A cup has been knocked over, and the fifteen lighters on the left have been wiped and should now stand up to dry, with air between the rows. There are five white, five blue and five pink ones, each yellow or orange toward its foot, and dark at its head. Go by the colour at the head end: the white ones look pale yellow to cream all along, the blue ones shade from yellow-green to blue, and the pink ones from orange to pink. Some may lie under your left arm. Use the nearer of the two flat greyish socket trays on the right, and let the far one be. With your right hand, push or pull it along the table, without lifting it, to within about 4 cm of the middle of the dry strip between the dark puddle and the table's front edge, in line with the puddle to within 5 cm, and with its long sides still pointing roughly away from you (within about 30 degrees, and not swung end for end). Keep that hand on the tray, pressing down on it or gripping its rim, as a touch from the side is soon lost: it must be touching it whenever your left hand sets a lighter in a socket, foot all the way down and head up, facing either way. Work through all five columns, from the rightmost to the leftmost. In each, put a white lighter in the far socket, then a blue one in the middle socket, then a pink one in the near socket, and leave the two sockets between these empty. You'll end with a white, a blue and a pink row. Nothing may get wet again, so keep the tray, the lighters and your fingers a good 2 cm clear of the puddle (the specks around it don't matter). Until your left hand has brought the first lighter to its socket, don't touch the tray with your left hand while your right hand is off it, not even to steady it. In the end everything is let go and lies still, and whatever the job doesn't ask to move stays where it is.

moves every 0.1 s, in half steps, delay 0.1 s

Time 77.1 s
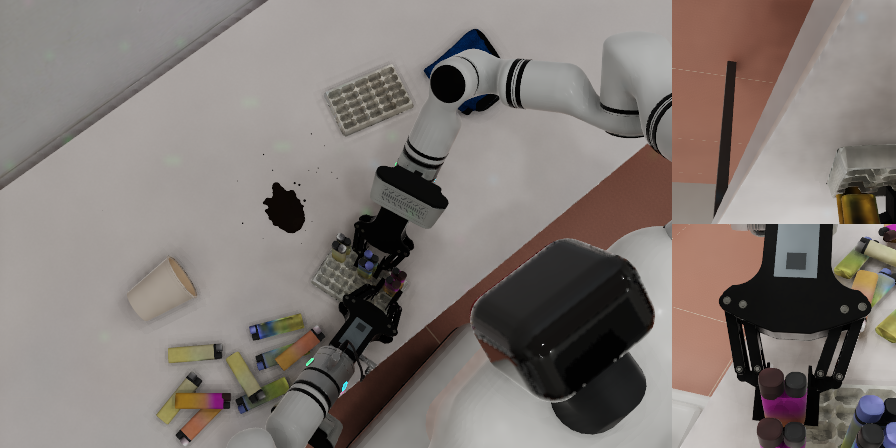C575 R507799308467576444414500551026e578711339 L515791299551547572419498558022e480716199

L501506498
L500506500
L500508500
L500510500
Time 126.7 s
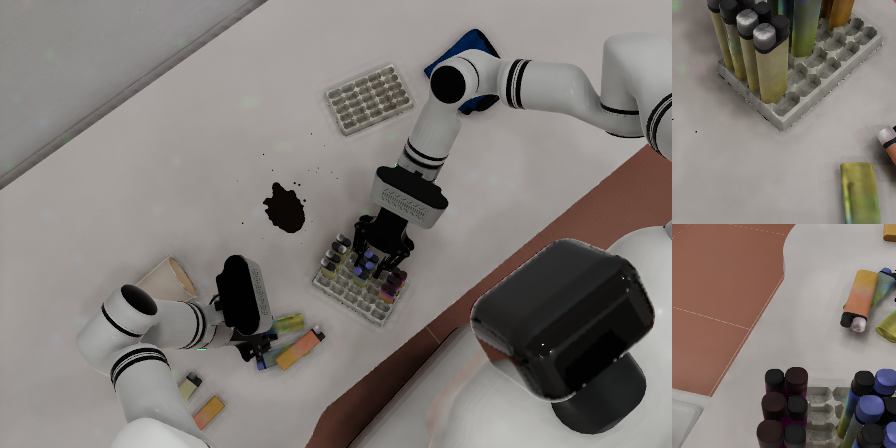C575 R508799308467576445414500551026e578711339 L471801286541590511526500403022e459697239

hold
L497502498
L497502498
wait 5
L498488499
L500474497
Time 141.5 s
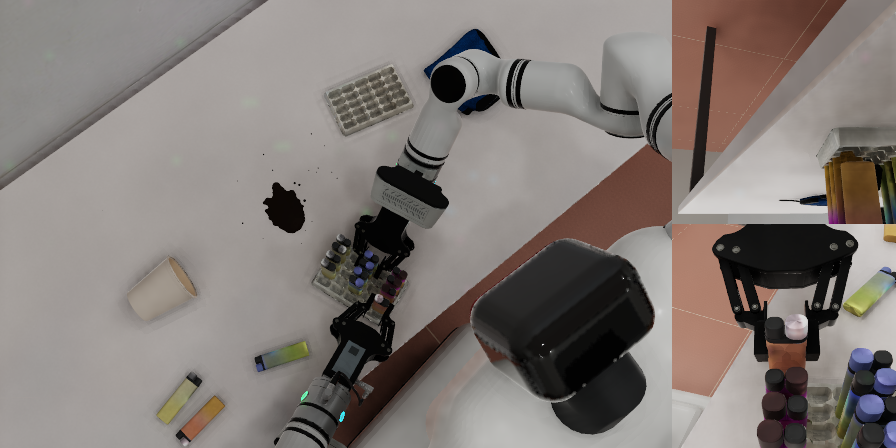C575 R508799308467576444414500551026e578711339 L512785293545537581413499549022e469708198

L502508504
L502506504e516510495
L500504503e518510493
L504508498
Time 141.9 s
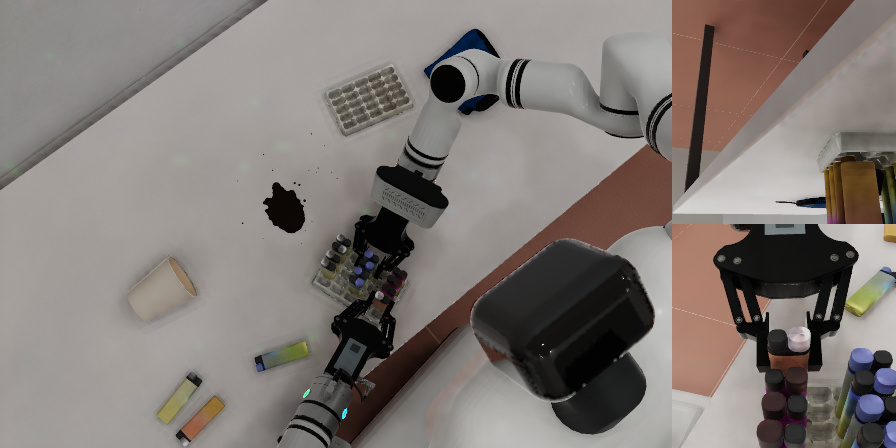C575 R508799308467576444414500551026e578711339 L512786294544537582412500548022e471710198

L502506501
L502508501
L500510500
L499512502
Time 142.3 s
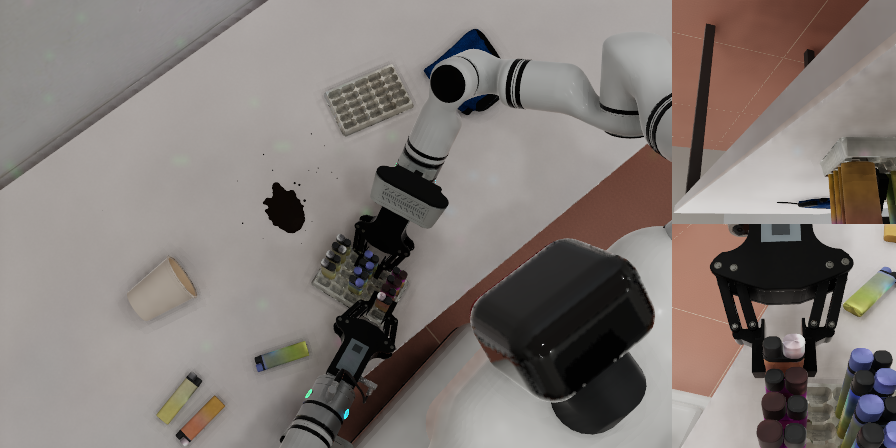C575 R508799308467576444414500551026e578711339 L513787294544537582412500548022e472711198

L500514500
L500512500
R500502500 L500504500e512506497
R502502501 L502498501e512504491
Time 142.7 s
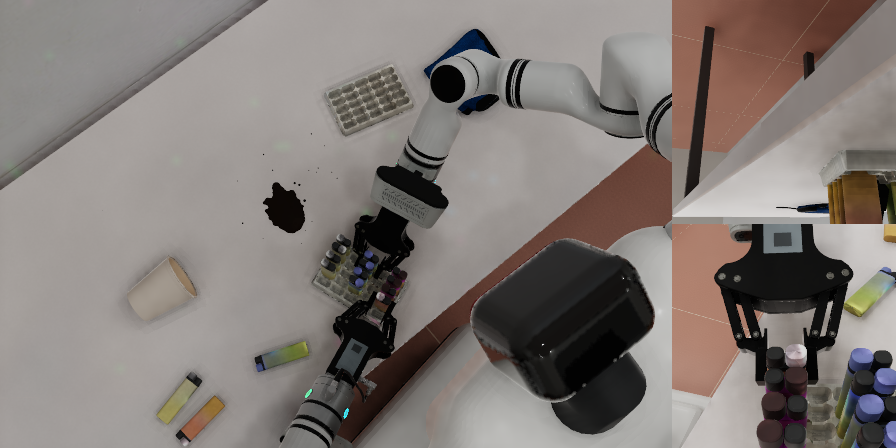C575 R508799308467576444414500551026e578711339 L513789295544537582412500548022e473712199

hold
hold
hold
hold
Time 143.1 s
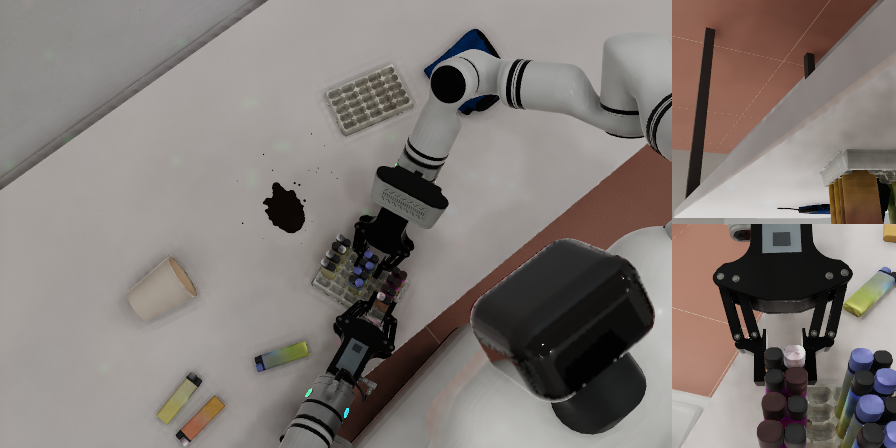C575 R508799308467576444414500551026e578711339 L513789294544537581412500548022e474712198

R502502501 L500500500500500500514
R499504502 L500500500500500500510
L500500500500500500507
hold
L482486481
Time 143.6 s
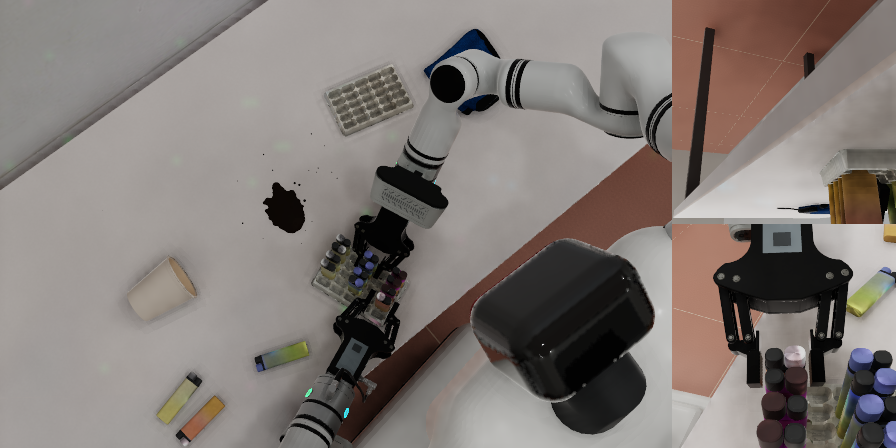C575 R508799308467576444414500551026e578711339 L513789294544537581412500548031e474711197

L463472462
L428476446486500512500
L406480445473500520500
L385490447455502534500
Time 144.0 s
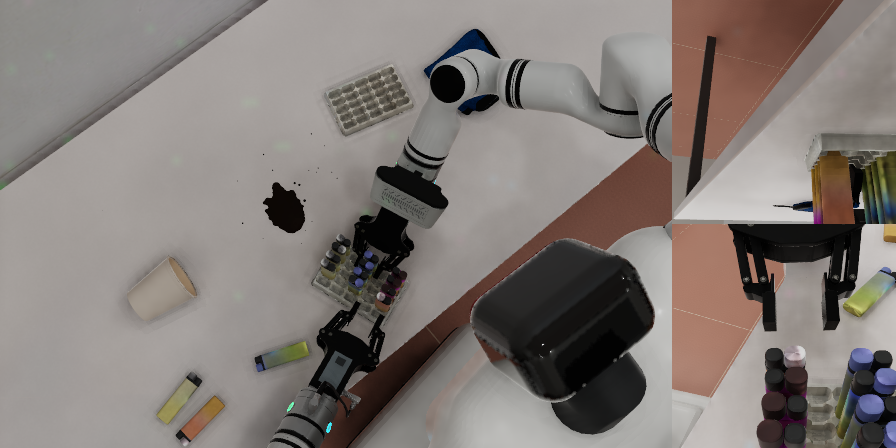C575 R508799308467576444414500551026e578711339 L505783288543543579412500548031e466702193

L376500449441504546500
R502502501 L378496466445506546506
R502500501 L383496480452506544506
L383494490448508543500
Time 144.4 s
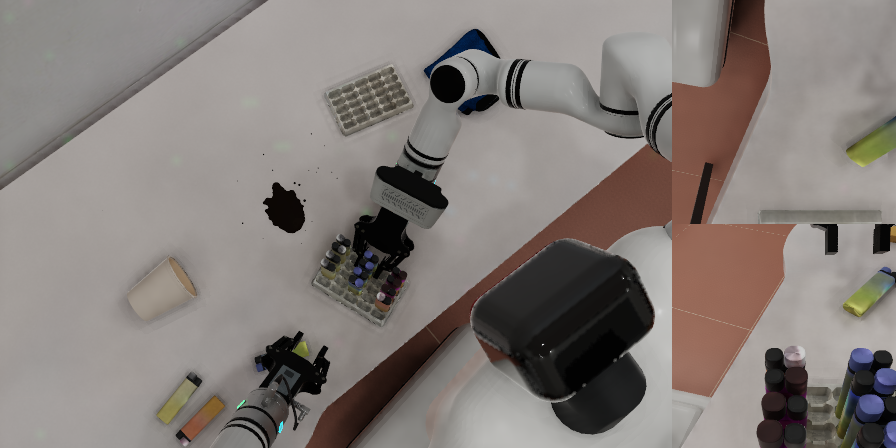C575 R508799308467576444414500551026e578711339 L484783278529579554414496551034e446676203

L383504473432504541500e483420632
L385510464415506547500e504442665
L395508467411508546500e530476690
L437502490433508532500e545514656
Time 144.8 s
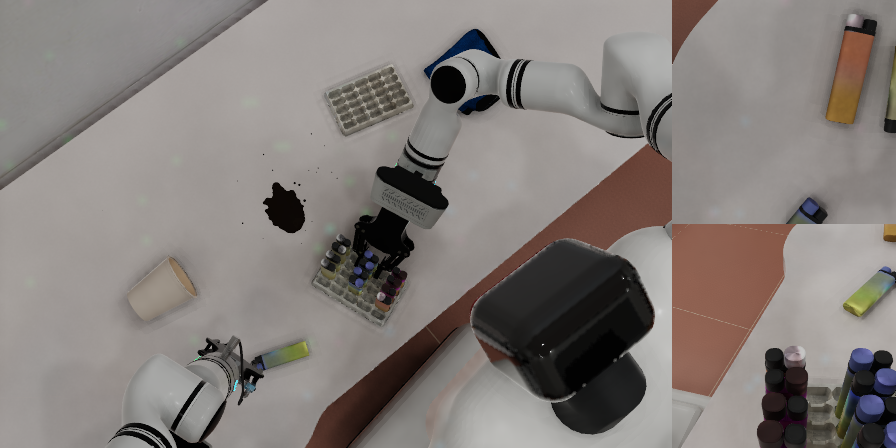C575 R508799308467576445414500551026e578711339 L459786273502599513417494556036e444665227

L461512498452506524500
L479522494469504514500
L492522501481504508500
L497514498490502503500e513534510
